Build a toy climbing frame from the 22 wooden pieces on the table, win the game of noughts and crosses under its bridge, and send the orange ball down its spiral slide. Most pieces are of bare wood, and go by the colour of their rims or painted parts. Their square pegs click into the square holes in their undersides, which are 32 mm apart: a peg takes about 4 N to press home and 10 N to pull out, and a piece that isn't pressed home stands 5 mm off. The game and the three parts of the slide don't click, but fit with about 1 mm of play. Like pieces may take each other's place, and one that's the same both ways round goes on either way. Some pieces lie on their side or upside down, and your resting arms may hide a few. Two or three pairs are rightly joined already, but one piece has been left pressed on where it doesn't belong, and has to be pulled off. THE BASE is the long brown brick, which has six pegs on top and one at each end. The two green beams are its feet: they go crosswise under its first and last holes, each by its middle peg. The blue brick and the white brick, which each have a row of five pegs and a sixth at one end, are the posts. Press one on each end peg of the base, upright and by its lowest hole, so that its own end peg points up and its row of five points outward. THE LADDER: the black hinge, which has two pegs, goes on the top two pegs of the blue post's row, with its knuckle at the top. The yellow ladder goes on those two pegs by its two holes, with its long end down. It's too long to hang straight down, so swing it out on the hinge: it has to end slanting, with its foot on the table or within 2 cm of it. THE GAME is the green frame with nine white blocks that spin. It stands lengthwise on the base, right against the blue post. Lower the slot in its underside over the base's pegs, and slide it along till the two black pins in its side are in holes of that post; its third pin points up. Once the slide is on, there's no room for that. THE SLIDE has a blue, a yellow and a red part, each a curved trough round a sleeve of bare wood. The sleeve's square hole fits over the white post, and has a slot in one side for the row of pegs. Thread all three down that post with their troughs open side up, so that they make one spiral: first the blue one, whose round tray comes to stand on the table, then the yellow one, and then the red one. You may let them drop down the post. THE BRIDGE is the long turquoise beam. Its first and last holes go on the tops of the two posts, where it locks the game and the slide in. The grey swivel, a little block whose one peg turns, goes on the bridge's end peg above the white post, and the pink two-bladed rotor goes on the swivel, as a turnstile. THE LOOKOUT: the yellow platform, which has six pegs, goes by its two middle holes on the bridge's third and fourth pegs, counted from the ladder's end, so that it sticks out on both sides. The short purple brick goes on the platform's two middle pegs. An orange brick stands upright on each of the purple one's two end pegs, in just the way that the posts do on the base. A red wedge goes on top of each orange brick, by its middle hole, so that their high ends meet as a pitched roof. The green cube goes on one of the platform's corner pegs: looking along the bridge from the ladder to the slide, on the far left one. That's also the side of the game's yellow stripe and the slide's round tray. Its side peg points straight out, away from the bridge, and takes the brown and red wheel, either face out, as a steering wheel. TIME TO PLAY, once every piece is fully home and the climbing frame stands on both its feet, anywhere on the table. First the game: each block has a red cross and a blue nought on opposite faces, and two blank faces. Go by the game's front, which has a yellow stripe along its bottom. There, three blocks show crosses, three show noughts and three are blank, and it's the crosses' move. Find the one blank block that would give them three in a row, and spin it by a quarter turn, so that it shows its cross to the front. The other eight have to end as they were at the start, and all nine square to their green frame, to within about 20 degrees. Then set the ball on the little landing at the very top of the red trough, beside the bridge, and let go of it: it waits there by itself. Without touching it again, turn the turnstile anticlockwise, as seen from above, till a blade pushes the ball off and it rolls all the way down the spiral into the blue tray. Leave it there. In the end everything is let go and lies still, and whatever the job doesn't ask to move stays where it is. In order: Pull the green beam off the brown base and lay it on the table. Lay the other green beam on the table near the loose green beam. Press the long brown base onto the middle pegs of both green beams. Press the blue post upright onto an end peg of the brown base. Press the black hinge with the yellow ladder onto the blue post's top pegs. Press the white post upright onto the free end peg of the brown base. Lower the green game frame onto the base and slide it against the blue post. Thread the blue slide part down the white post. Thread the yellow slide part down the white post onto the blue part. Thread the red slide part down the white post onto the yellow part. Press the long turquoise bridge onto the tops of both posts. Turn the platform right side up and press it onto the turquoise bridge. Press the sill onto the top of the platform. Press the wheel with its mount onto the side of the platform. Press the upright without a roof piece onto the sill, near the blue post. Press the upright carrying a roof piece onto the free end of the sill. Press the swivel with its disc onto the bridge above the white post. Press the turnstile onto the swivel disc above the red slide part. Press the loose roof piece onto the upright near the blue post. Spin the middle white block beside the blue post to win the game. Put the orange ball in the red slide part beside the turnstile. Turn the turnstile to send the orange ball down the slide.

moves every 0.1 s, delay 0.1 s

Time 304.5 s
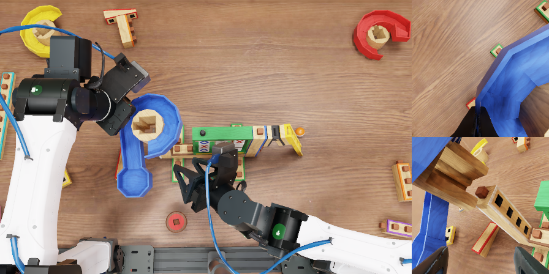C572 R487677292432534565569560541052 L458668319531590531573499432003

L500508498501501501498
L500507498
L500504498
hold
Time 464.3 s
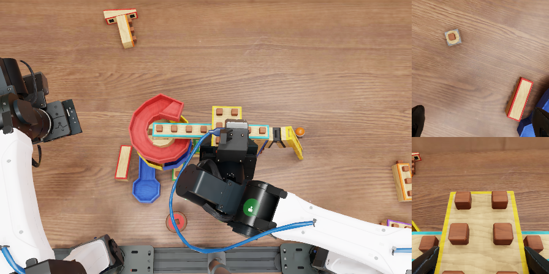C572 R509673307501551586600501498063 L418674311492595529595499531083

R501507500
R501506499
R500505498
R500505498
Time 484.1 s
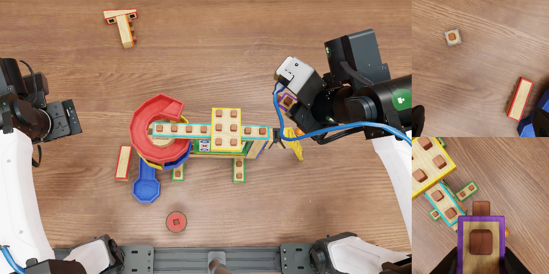C572 R538654313472591530559491580031 L418674311492595529595499531083

R449496498499471507490
R449497496498471507490
R449498494498471508490
R450499492498472508490
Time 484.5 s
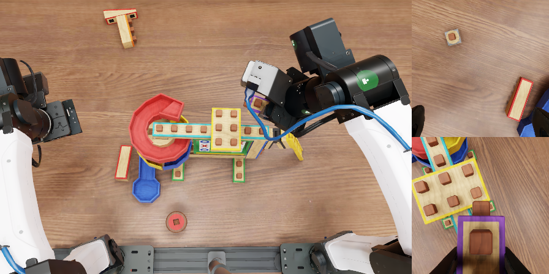C572 R526655314464591520538494592031 L418674311492595529595499531083

R463496492499479508490
R466497493499482508490
R468498494499484508490
R467500495499483508490
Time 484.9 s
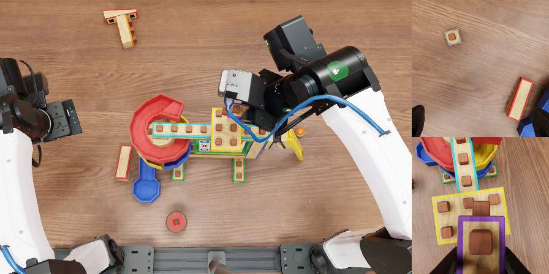C572 R515658312457590509515498599031 L418674311492595529595499531083

R474499496499487507490
R482499498500492506490
R486500498500495505490
R489504497498496504490
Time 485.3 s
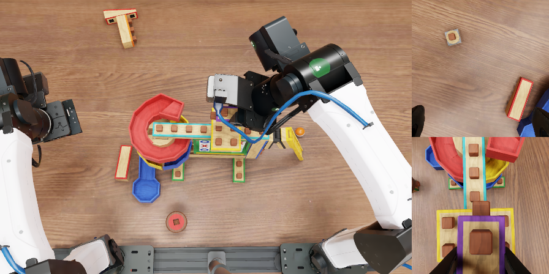C572 R510660312454589505506497600031 L418674311492595529595499531083

R492508494497497503490
R493509494496497503490
R493508493496497503490
R493507494497498504490
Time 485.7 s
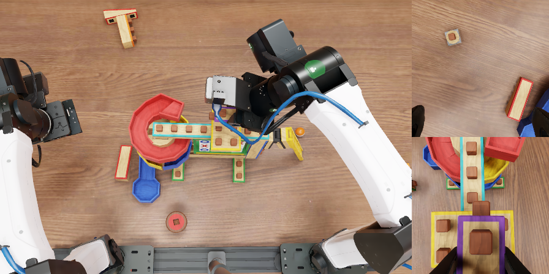C572 R510663312455589504505498600031 L418674311492595529595499531083

R493505494497498504490
R494501493497498504490
R494496494498498504490
R494495494498498504490
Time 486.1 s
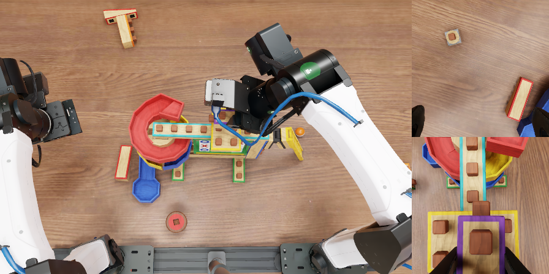C572 R509666312455589503505499600031 L418674311492595529595499531083

R494495494498498504490
R494495494498498504490
R495496495499498503490
R496496496
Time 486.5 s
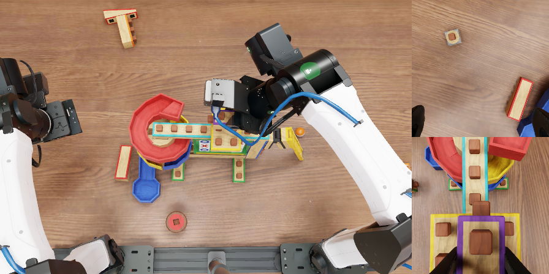C572 R509665312453588502504500600031 L418674311492595529595499531083

R497497497
R498498498
R499498498
R500498499
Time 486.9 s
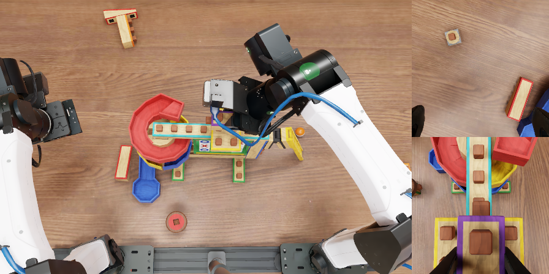C572 R508665311452588501503501600031 L418674311492595529595499531083

hold
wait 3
R501502500
R502505499
R502508498
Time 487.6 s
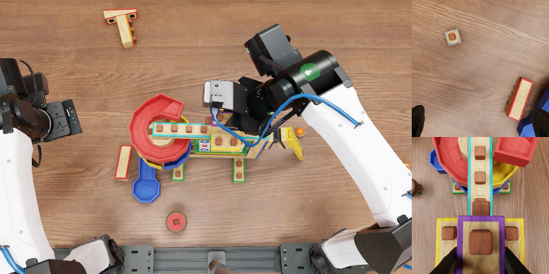C572 R508665311452588501503500600031 L418674311492595529595499531083

R502509499
R501507500
R501505501
R501504501
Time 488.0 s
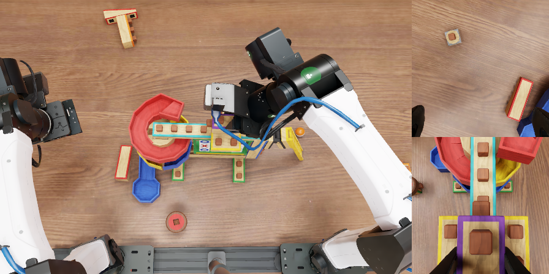C572 R508666310452588501503500600031 L418674311492595529595499531083

R501504502
R500505502
R500504501
R501503501
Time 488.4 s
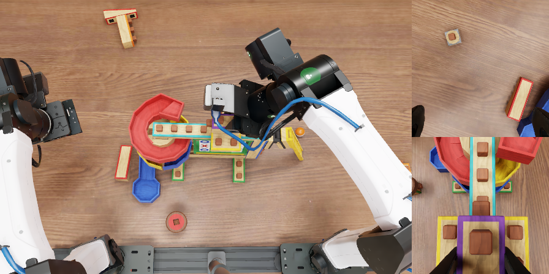C572 R508666310452587501503500600031 L418674311492595529595499531083

R501502501
hold
hold
hold
R501501502
R501501502
R501501501
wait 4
R500501501
R500502501
R500502501
R500502500
R500503500
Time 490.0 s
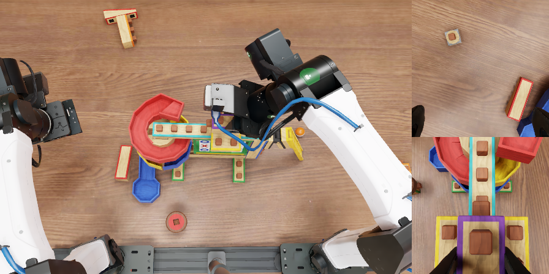C572 R508667310452588501502500600031 L418674311492595529595499531083

R500503500
R500502500
hold
R500502500
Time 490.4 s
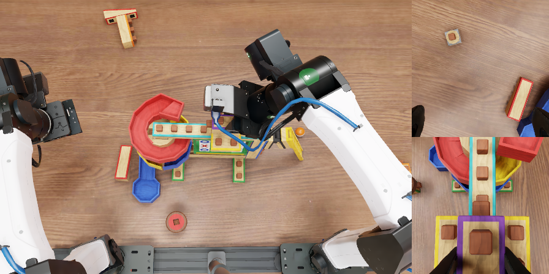C572 R508667310452588501502500600031 L418674311492595529595499531083

R500502500
hold
hold
R500504500
R500506500
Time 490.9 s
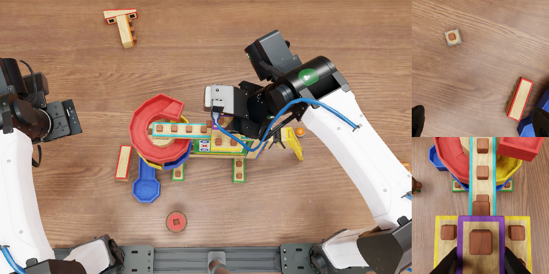C572 R508668310452588501502500600031 L418674311492595529595499531083

R500505499
hold
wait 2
R506514499498501495490
R511528498496501490490
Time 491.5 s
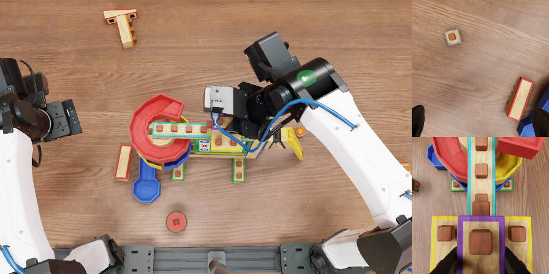C572 R508669310452588501502500600031 L418674311492595529595499531083

R517537497494502486490
R522544496492503482490
R524544496491503481490
R525546497491503480490
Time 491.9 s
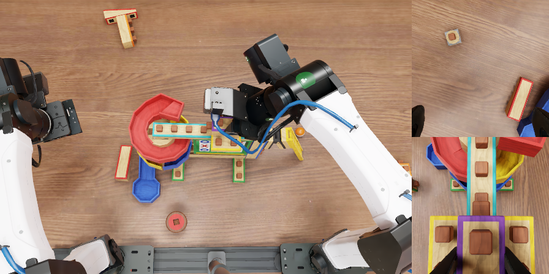C572 R508670310452588501502500600031 L418674311492595529595499531083

R525546498492503480490
R524545498492503480490
R515526500496502488490
R505508503500501495490
R503500503501501498490
R501490503503500501490
R500493502502500500490
R500497501
R500500501501500499490
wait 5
R500499501501500499523
R500499501501500499523
R500499501500500499519
R498498500
R497498499
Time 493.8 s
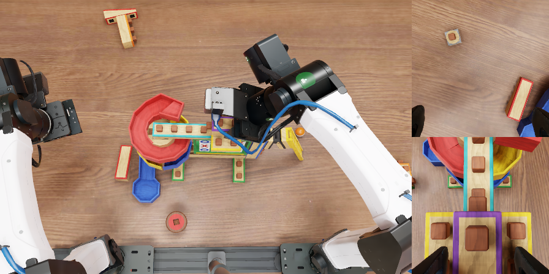C572 R509671311454589502503499600052 L418674311492595529595499531083

R497498499
R498497499
R498497500
R498497500
R498497500
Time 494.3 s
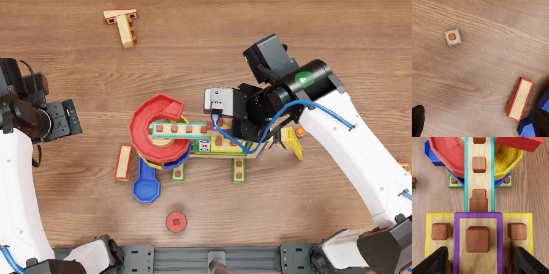C572 R509671311454589502503499600052 L418674311492595529595499531083

R499498499
hold
hold
hold
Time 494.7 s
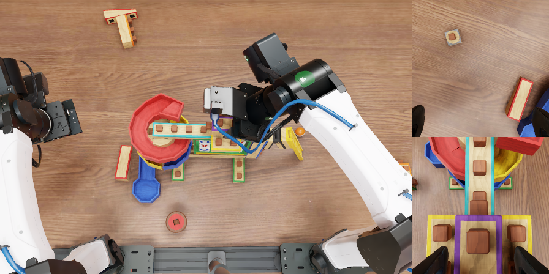C572 R508670311453588502502500600052 L418674311492595529595499531083

hold
R506486499501500501500
R511471498501500502500
R501461493507496505500
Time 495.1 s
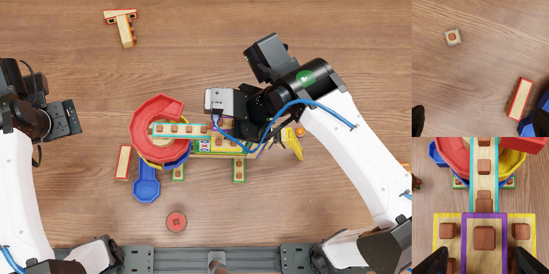C572 R509668309454589500502501600052 L418674311492595529595499531083

R491458488512492507500
R480469479514490507500
R471477473515489508500
R479488480511493506500
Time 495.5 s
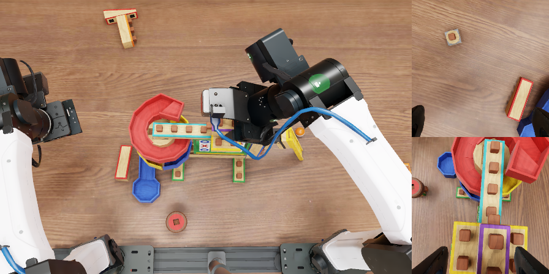C572 R504657306447585505493490599052 L418674311492595529595499531083

R484499476506495504523
R481502476506495504523
R480501474506495505511
R482507473504496504500
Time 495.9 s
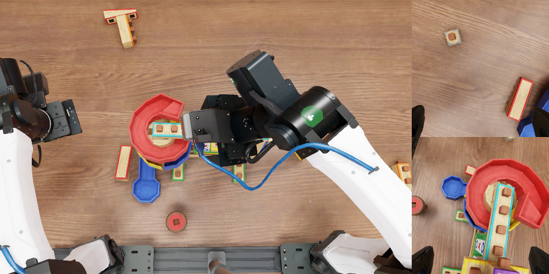C572 R495654298439579507483478596075 L418674311492595529595499531083

R484516473502497502500
R485522474500498501500
R488527475498499499500
R490530474497499499500
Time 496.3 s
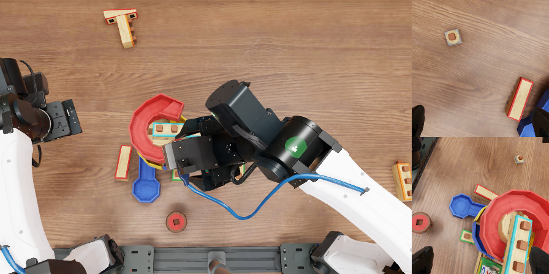C572 R487656289434575504476473593075 L418674311492595529595499531083

R491530475497500499500
R496535480496501496500
R501540485494503493500
R502545488494504492500
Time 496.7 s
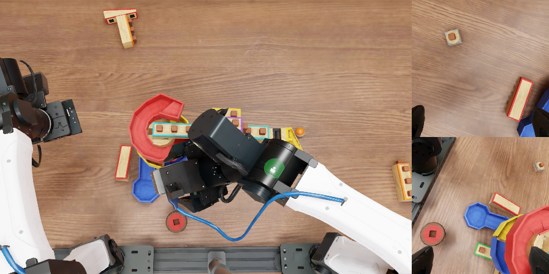C572 R482666280435576498470477592075 L418674311492595529595499531083

R502538492495504493500
R505542491494504491500
R507544490494504491500
R509551486493504489500
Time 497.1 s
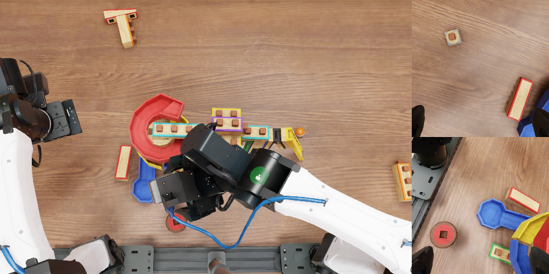C572 R481675276438578494469482593075 L418674311492595529595499531083

R509540491495504491500
R511539490495504491500
R512539489496504491500
R514544486495504490500
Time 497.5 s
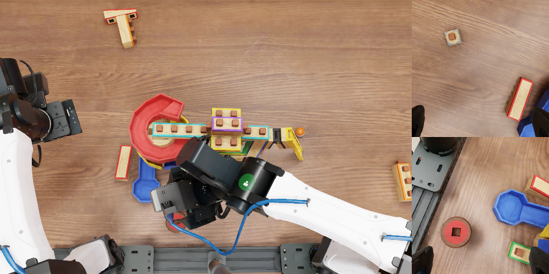C572 R482687272444582489468491594075 L418674311492595529595499531083

R513535491496504492500
R513530493497504493500
R512527494498504494500
R512528492497503493500
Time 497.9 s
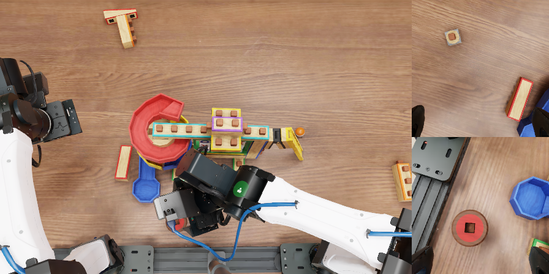C572 R484695268449585486468496595075 L418674311492595529595499531083

R513527493498503493500
R511521496499503494500
R507519497499503496500
R504518499500503497500
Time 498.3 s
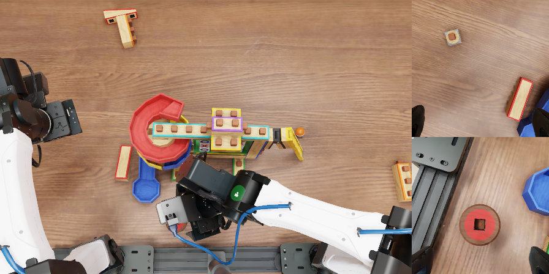C572 R485700266452586484468500595075 L418674311492595529595499531083

R504519499500503496500
R504519498500503496500
R503519499500503497500
R504518499500503497500
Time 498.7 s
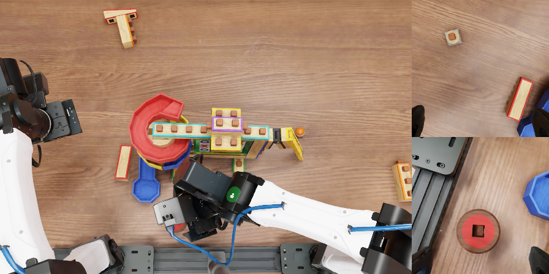C572 R484702266451586484468499595075 L418674311492595529595499531083

R507516500500503496500
R508514499500503496500
R508512500500503496500
R508512500500503496500
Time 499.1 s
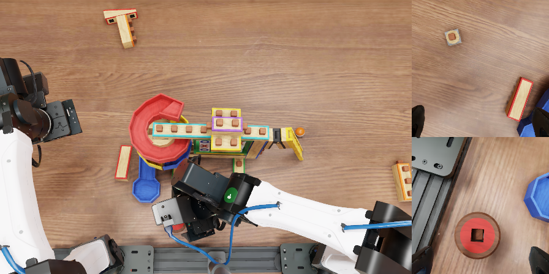C572 R483703266451586484468499595075 L418674311492595529595499531083

R508512500501503496500
R508511500501503497500
R507509500500502498500
R505505501
R502501501
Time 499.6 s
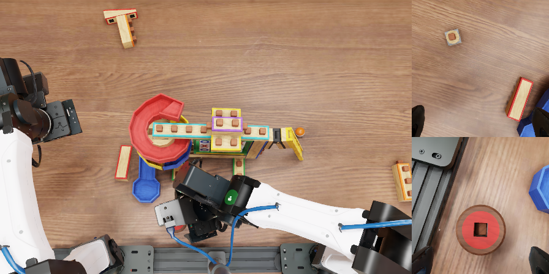C572 R485706265453587485470500595075 L418674311492595529595499531083

hold
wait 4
R495507498501503500500
R491514496501505500500
R494516496499505498500
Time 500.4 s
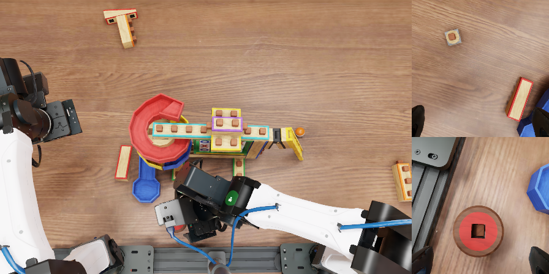C572 R484707266451586487471498596075 L418674311492595529595499531083

R497519495498504496500
R496517497499502498500
R495515496
R498512496
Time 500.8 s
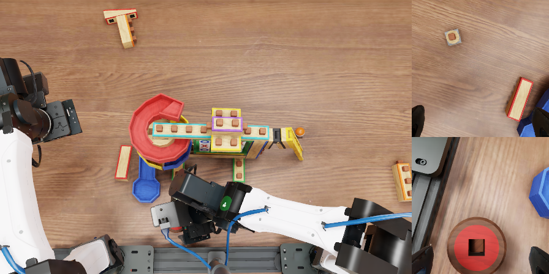C572 R481711265451586488475499597075 L418674311492595529595499531083

R498510497
R497510497
R497511497
R497512496
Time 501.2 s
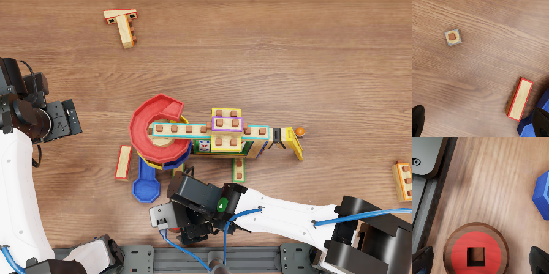C572 R480714265451586488475499597075 L418674311492595529595499531083

R497512496
R499510496
R500507497
R501505498
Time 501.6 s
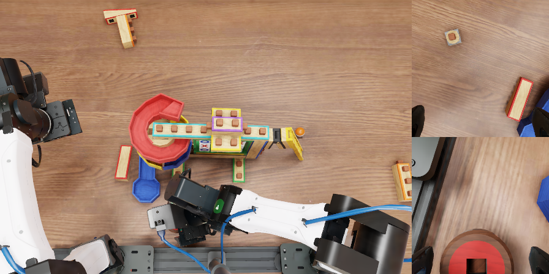C572 R479716264451587488475499597075 L418674311492595529595499531083

R500504498
R500504498
R500504498
R500503498
hold
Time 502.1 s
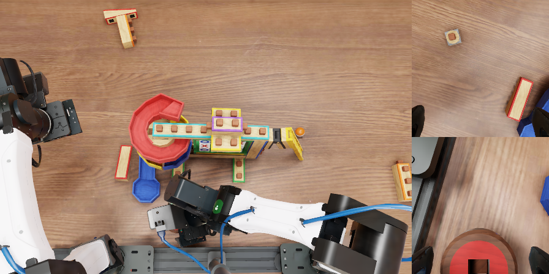C572 R479717264452587488475500597075 L418674311492595529595499531083

hold
R499500500500500500460
R499500500500500500460
R499499500500500500460
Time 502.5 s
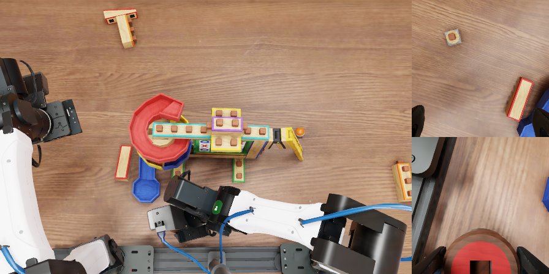C572 R479717264453587488475500597053 L418674311492595529595499531083

R499499500500500500460
R499499500500500500460
R499499501500500500460
hold
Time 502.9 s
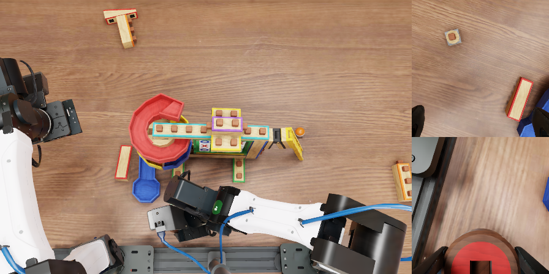C572 R479717264453587488475500597051 L418674311492595529595499531083

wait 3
R495481502501500502490
R491462504502500504490
R479443511504500513490
R465428517507500523490
R464424520508500526490
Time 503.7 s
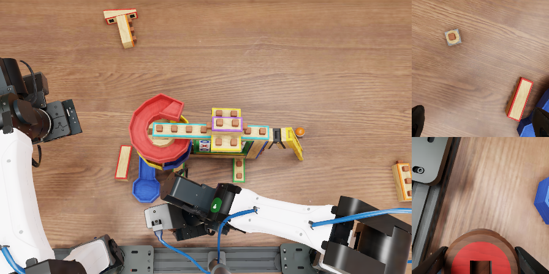C572 R477710265451587489475498597051 L418674311492595529595499531083

R467426519508499526490
R472426520509499526490
R475423520509499526490
R479420518510499525490
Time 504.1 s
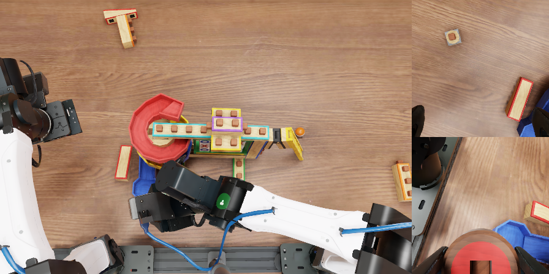C572 R467691270432573496478485596051 L418674311492595529595499531083

R482418517511499525490
R487416515511498525490
R491416515512498525490
R496414513512498524490
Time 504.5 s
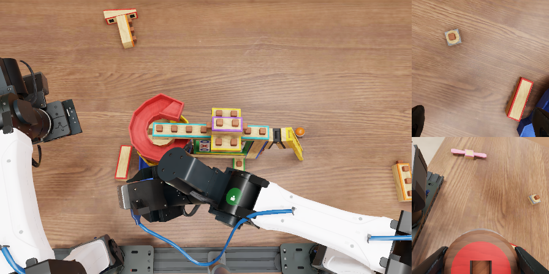C572 R460670275417556502483472595051 L418674311492595529595499531083

R500414511513499524490
R504413509514499524490
R508413507515499524490
R513414507516501523490
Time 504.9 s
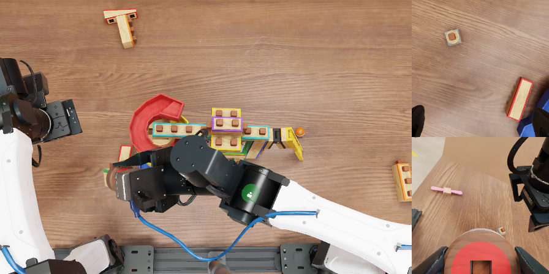C572 R458649279407536507491460591051 L418674311492595529595499531083

R517414507517502522490
R520421507519504521490
R523427507520506520490
R523449505521509515490
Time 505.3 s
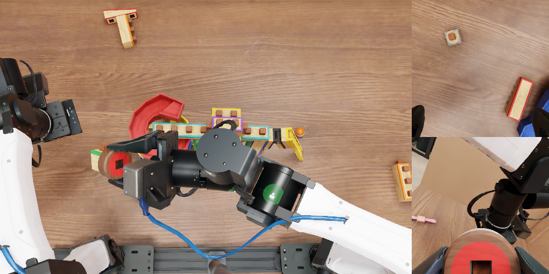C572 R461627280402514512502446584051 L418674311492595529595499531083

R523466505521511511490
R523486509521515506490
R522503513520518501490
R521514515519520498490
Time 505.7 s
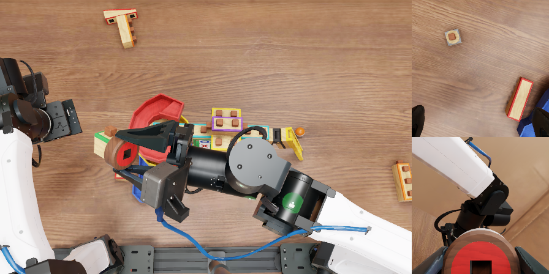C572 R466617282402498522517432571051 L418674311492595529595499531083

R522517516519522497490
R524520517519523495490
R526522517519523494490
R529525518518523492490
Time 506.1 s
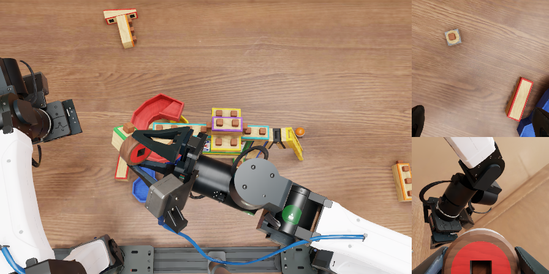C572 R469623285407497537525422557051 L418674311492595529595499531083

R530526517518523491490
R532526515517523490490
R534527514517523489490
R536527513516523489490
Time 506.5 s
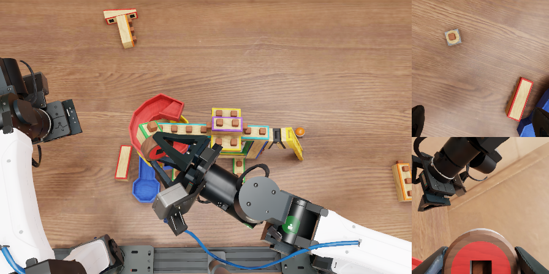C572 R477635289417498556527411537051 L418674311492595529595499531083

R538527513515523488490
R540528512514523486490
R542528511514523486490
R543527510514522486490
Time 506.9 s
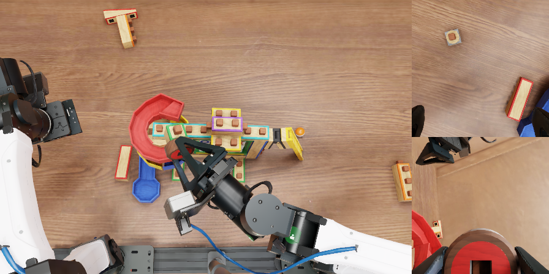C572 R485645292429499571521404519051 L418674311492595529595499531083

R543527510512522485490
R534519508509517488490
R530516506507515490490
R527515505506513492490
